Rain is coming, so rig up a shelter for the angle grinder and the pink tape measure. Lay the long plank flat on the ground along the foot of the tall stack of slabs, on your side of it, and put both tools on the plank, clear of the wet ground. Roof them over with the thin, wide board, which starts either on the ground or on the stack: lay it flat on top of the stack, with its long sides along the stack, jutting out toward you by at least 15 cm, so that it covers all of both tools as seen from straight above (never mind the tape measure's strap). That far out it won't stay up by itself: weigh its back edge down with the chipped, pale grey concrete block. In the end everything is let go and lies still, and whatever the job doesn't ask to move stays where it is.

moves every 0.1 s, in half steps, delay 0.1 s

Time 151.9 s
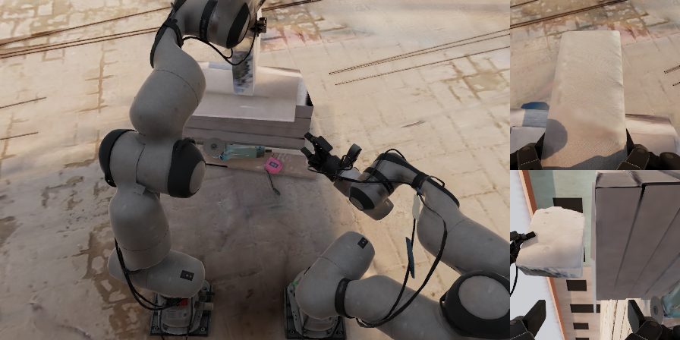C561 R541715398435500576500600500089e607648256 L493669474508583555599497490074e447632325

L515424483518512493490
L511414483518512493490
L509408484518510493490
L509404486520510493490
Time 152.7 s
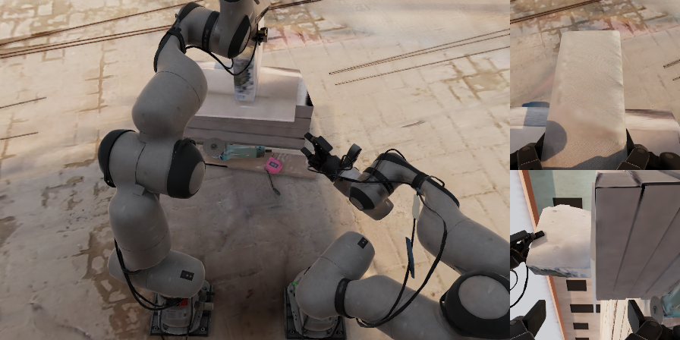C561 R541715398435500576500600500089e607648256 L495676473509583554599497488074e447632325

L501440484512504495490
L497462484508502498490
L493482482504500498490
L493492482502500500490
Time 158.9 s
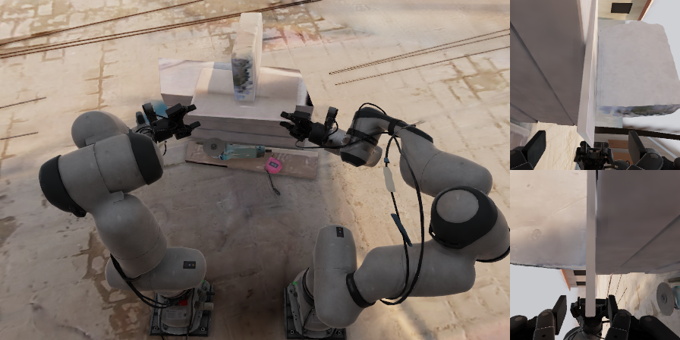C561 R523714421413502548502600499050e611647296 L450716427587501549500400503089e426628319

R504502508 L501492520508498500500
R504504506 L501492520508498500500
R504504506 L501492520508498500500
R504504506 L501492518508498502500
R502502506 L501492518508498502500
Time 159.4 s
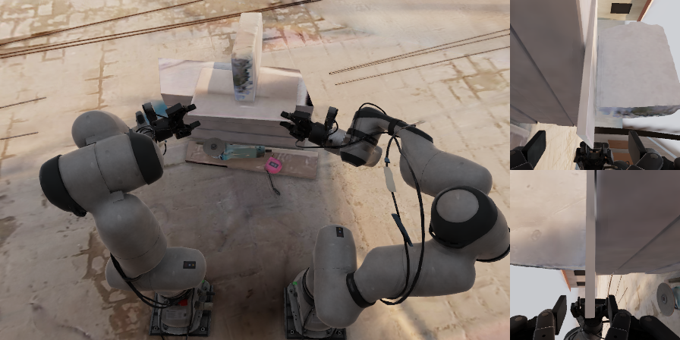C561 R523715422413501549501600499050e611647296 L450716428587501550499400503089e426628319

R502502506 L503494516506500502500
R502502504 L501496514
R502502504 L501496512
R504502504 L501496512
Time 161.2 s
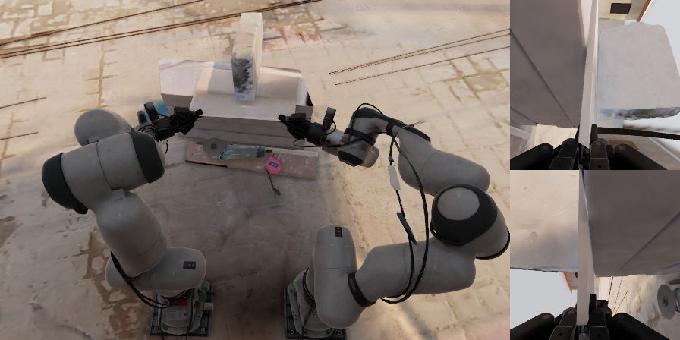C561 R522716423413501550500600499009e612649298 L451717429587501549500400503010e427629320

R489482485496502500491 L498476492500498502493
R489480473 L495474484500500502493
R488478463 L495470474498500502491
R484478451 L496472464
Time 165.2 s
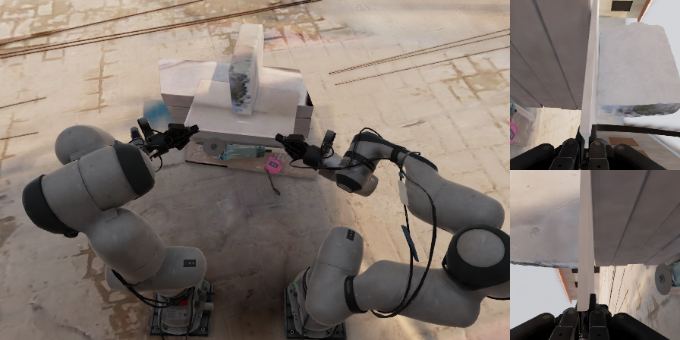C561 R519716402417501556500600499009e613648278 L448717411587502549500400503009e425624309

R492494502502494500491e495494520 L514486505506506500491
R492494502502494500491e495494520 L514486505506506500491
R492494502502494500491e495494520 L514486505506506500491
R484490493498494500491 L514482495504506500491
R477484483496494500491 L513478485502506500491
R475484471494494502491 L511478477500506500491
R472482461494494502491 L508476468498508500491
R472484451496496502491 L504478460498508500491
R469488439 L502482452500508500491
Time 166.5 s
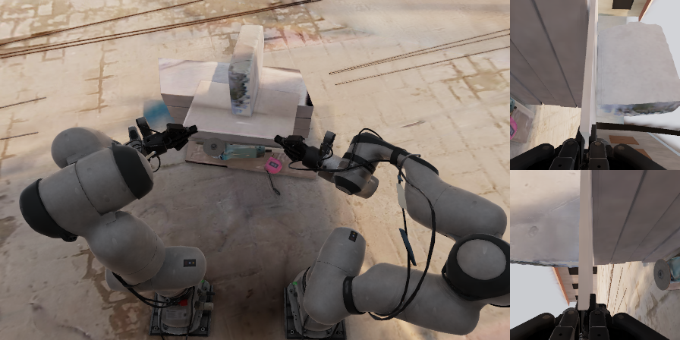C561 R518715398418504557501600496009e612647274 L447715409588502547500400504009e425624307

R464504462510494504491 L520498467508506500491
R469504472508494504491 L523498475508506498491
R467500478506492504491 L523496481508506498491
R465498484506492504491 L525494485508506498491
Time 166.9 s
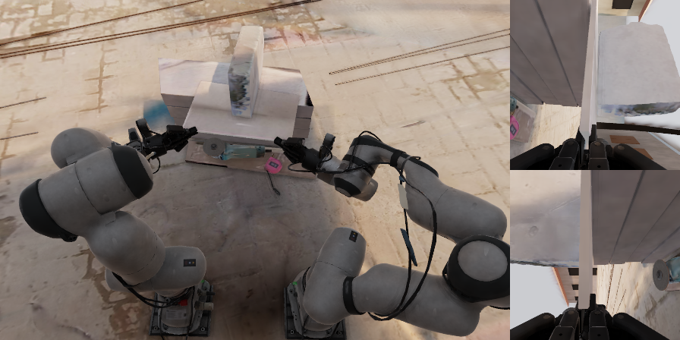C561 R518716398418503557502600498009e612647273 L447716408588502548501400503009e425624307

R467498490504492504491 L527492489506506498491
R472496495504492504491 L528490493506506498491
R478496501504492504491 L528488497506506498491
R482496503502492502491 L528488499506506498491
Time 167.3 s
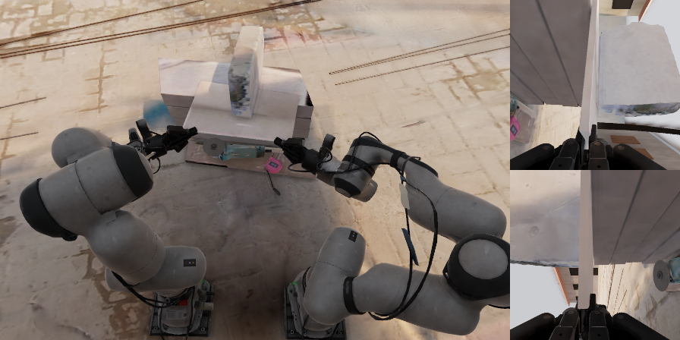C561 R518716398418502557501600499009e613648274 L447717408588502548501400503009e425624307

R482496503502492502491 L528488499506506498491
R484496503502492500491 L526488499506506498491
R488496503502492500491 L526488499506506498491
R490496500502492500491 L524488499506506498491
R490496500502494500491 L524488499506506498491
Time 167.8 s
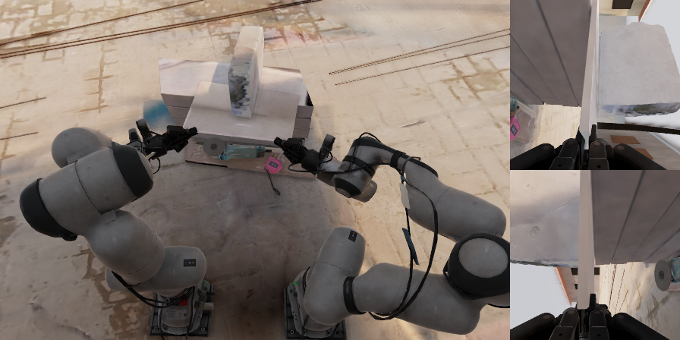C561 R518716398418501557500600499009e613648274 L447717408588502548501400503009e425624307

R490496500502494500491 L524488499506506498491
R490496500502494500491 L524488499506506498491
R490496500502494500491 L524488499506506498491
R490496500502494500491 L524488499506506498491
R490496500502494500491 L524488499506506498491
R490496500502494500491 L524488499506506498491
R490496500502494500491 L524488499506506498491
R490494500502494500540 L524488499506506498540
R490494500502494500540 L524488499506506498540
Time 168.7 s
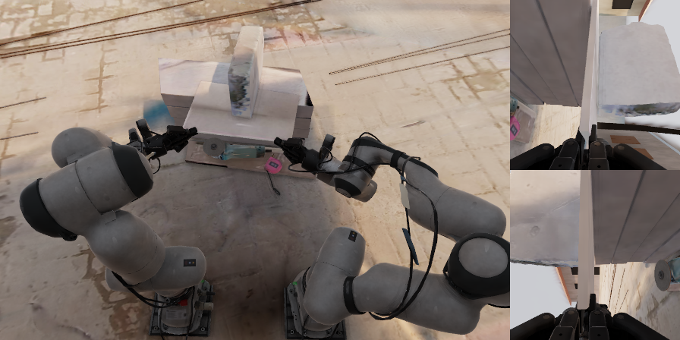C561 R518716398418501557500600499010e613648274 L447717408588502548501400503010e425624307

R490494500502494500540 L524488499506506498540
R492498498500494500540 L512494501506504500540
R511502487500490500530 L480496497504500500532
R531504478498486500521 L458498492502498500523
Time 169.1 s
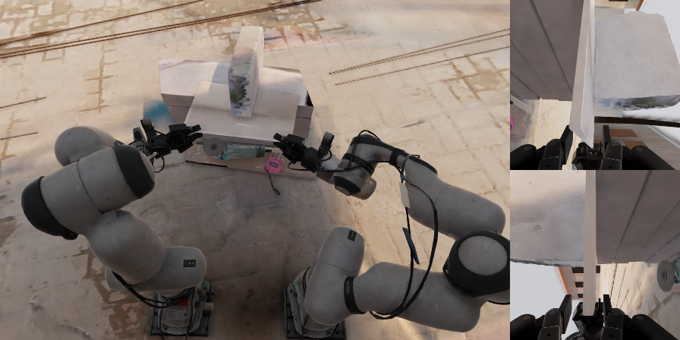C561 R517715399417500555501600500048e613648274 L452715407590500544500400501046e425624308

R555506471498482500511 L433502483502498500514
R570508467498482498500 L417504474500498502505
R578510462496480498500 L408506466
R576512460496480498500 L408504464
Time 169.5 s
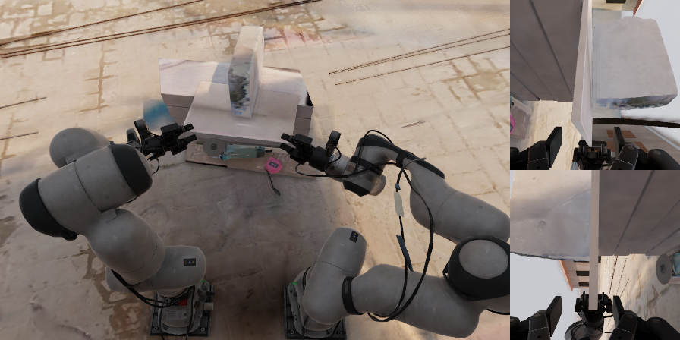C561 R525714396412499548500600502060e612648271 L444715405589499545499400500060e423624308

R568512461496480498500 L418504466
R560514461496480498500 L426504470
R546512466494482498500 L441506475
R537512470494484498500 L451508480
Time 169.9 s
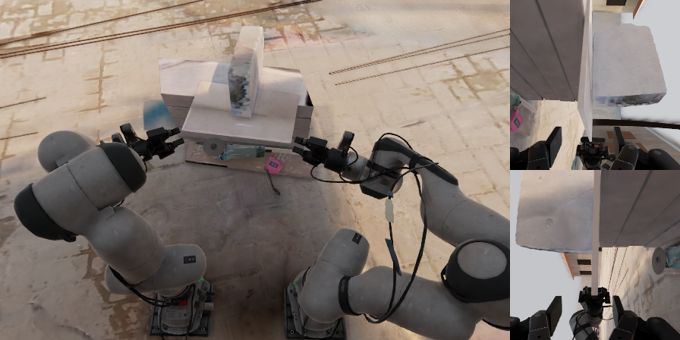C561 R535714392409499541500600502060e610646268 L434714401589499546499400500060e421625308

R521510477494488498500 L465508486
R511510481496492498500 L475508489
R503508484496494498500 L480506491
R501508484496494498500 L482506491
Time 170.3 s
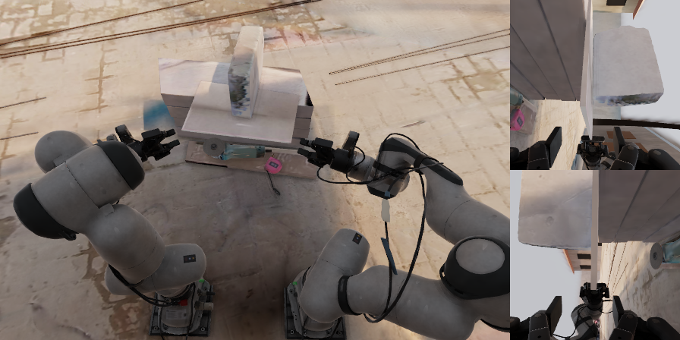C561 R537714391408499539500600502060e610646268 L432715401589499546499400500060e420625309

R501508484496494498500 L484504491
R501508484496494498500 L486502493
R501508484496494500500 L488502493
R501506484496494500500 L488502493
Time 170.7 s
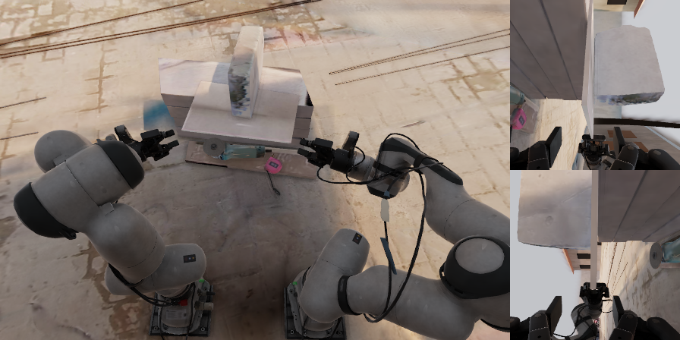C561 R537715391407499538500600501060e610645268 L431715400589500545499400500060e420625309

R501506488 L488502493
R502504490 L488502493
R502504492 L490502494
R502504492 L494500498
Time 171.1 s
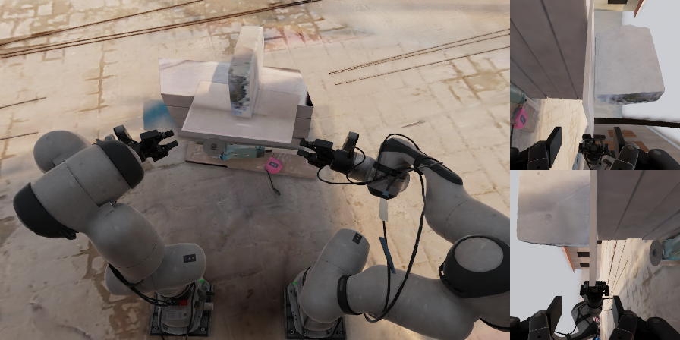C561 R537715390407499537500600501060e609645268 L430715400589500545500400501060e420625309

R502504492
R502504492
R502504492
R502504492
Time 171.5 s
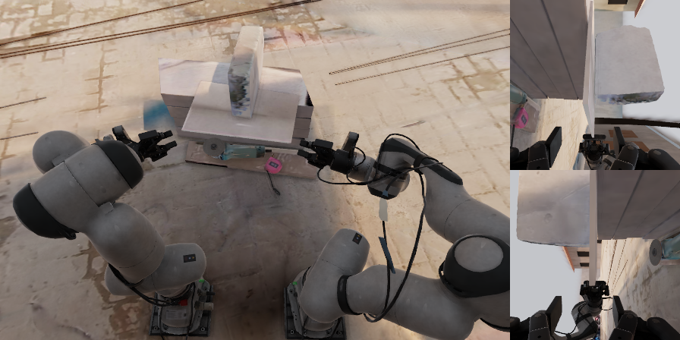C561 R537715390407499537500600500060e609645268 L430715400589500545500400500060e420625309

R502504496
hold
hold
hold
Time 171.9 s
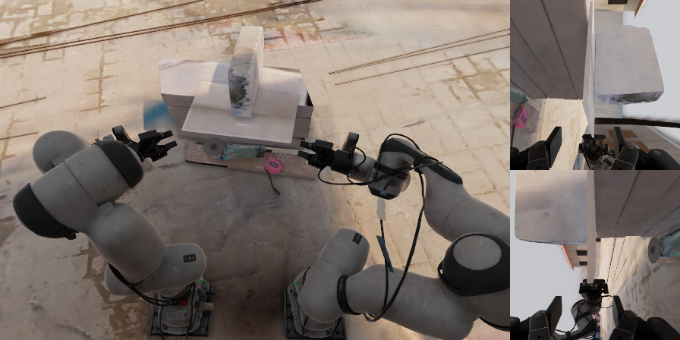C561 R537715389407500536500600500060e609644269 L430715399589500545500400500060e420625309

hold
hold
hold
hold
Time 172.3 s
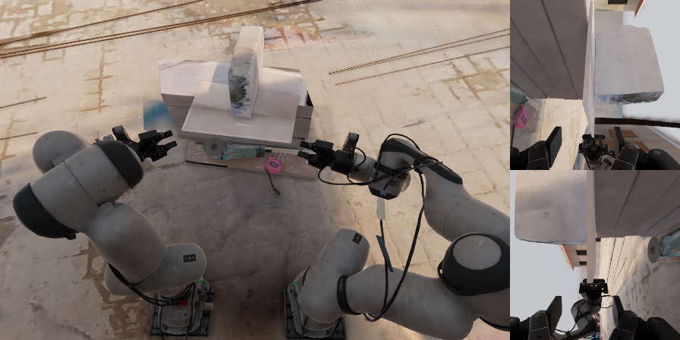C561 R537715389407500536500600500060e609644269 L430715399589500545500400500060e420625309

hold
hold
hold
hold
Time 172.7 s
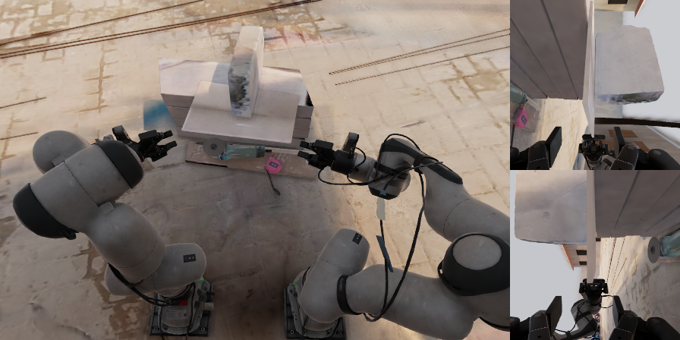C561 R537715389407500536500600500060e609644269 L430715399589500545500400500060e420625309

hold
hold
hold
hold
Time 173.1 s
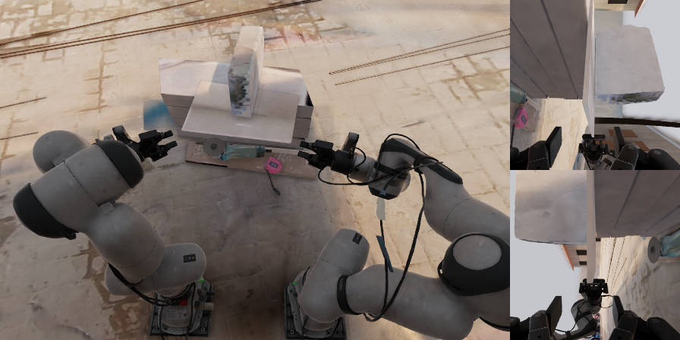C561 R537715389407500536500600500060e609644269 L430715400589500545500400500060e420625309

done
